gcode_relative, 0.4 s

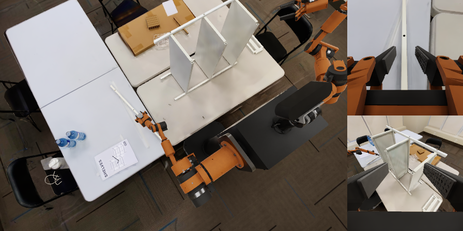R 442 -529 632, 56 60 -57, 73 -68 0, 70. L 558 429 51, 66 12 -74, 19 -98 1, 42. Camera 106 378 1400, 21 -13 -97, -54 -84 0

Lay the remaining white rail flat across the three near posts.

T1 G91 G1 X0.0 Y0.0 Z0.0 A0.0 B0.0 C0.0 S71.7
T2 G91 G1 X9.5 Y6.1 Z-22.3 A0.6 B0.2 C0.0 S30.7
